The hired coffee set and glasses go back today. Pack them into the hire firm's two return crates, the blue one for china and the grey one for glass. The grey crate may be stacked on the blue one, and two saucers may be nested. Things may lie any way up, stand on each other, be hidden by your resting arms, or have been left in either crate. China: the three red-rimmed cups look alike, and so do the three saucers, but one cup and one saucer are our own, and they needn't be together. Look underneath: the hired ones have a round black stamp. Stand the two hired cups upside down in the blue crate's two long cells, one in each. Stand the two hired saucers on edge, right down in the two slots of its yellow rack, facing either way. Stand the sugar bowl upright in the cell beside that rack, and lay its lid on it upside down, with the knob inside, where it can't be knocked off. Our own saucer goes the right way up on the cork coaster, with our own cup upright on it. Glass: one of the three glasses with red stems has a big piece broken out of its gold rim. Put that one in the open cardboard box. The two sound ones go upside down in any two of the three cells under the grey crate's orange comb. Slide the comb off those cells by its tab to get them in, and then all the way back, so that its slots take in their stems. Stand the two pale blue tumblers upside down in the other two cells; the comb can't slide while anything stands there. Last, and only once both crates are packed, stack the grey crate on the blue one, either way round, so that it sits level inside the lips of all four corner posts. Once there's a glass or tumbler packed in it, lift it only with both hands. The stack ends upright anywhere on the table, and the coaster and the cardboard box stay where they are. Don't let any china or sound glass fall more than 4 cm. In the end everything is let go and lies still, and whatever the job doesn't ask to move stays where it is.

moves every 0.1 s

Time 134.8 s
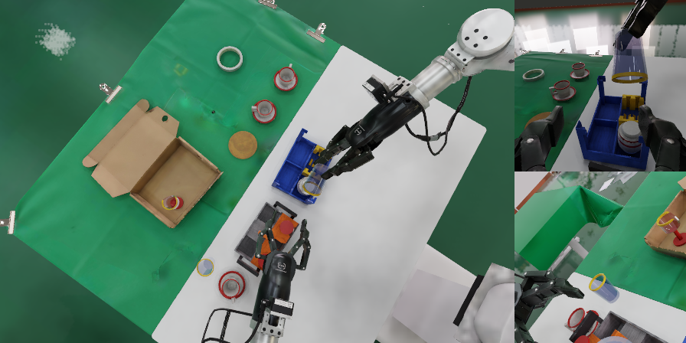C581 R537661276432547444482563575041e656591309 L520667249523527593404491527071e537606129

R488503490508493502490 L483504486489499500500
R488509488511491501490 L477507483485497499500
R489504489508493502490 L480503487489498500500
R488503489508492502490 L481503487490498500500
R488509488511490502490 L476508483486497499500
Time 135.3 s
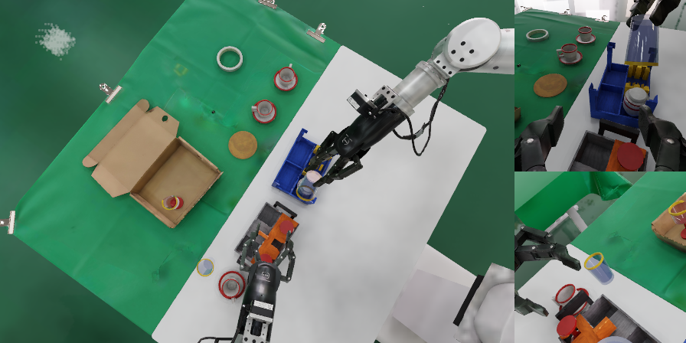C581 R533666271439556444470549582041e649593311 L509671241520547586403500523071e531596123

R488503489507492502490 L479504487489498501500
R489504489507492502490 L480502488489497501500
R488509489510490502490 L477506483485496499500
R490505489507492501490 L479502488490497501500
R489504489507491501490 L479502489490497501500
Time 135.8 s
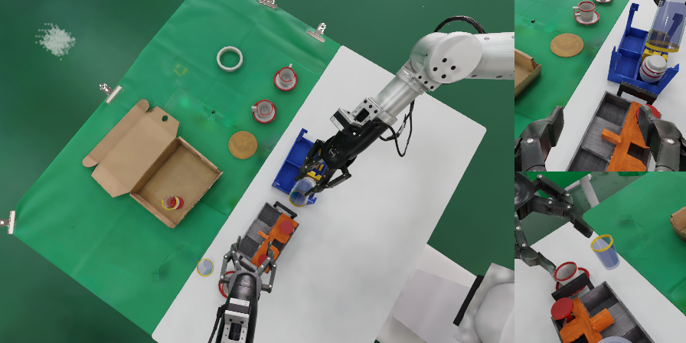C581 R528670266447564444456536582041e640597312 L498674233515566574401505515071e523587122

R488508488510489502490 L477508482486496500500
R489505490507492502490 L479501489490497501500
R490505489506491501490 L480502489490496501500
R489509489509488501490 L476506483486495501500
R489506491507491502490 L480502488490497501500
